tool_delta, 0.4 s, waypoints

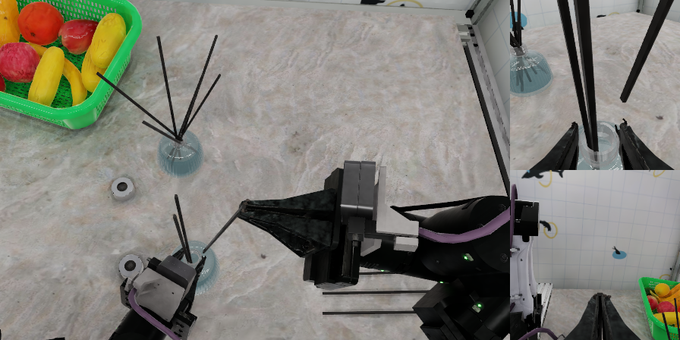R 33 374 149, -98 -16 12, 14 -11 98, 3. L -33 634 175, 46 21 86, 88 1 -47, 28. Camera 708, 8 89 45, 100 -9 0

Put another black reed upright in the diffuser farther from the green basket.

R490502510502499502498 L500500500500501501490
